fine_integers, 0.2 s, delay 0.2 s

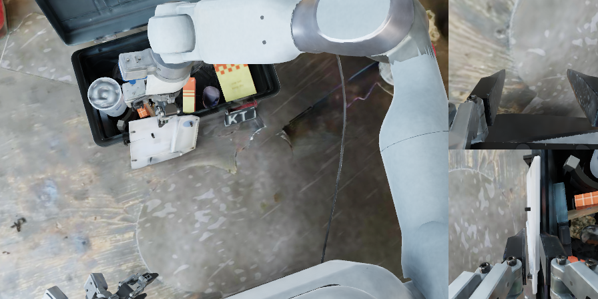R 434 53 192, -23 28 -93, 97 -3 -25, 13. L 122 195 87, 9 -54 -84, 54 -68 50, 60. Camera 156 9 1358, 15 -5 -99, -34 -94 0
43432,5293,19209,-20264,-18934,-350,1286,12207,19469,8729,24568,7531,-978,5974

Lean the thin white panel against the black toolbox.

44295,4685,20989,-20211,-18831,-184,1335,12192,19476,8723,24569,7533,-967,5978
